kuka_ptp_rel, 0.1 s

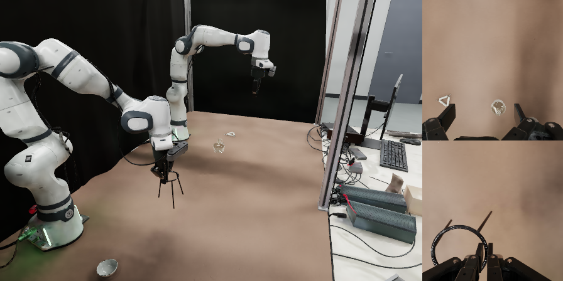R joints 14 -16 25 -151 9 136 39, 325 -273 174, 1 -1 -100, -15 -99 1, 9. L joints 8 5 -22 -94 4 95 -16, 560 424 391, -6 5 -100, 4 -100 -5, 87. Camera 826 -1097 767, -31 86 -40, 94 33 0

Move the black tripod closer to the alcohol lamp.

R: PTP_REL {A1 0.00, A2 2.22, A3 1.09, A4 2.06, A5 -1.23, A6 0.05, A7 2.13}
R: GRIP(0.0)
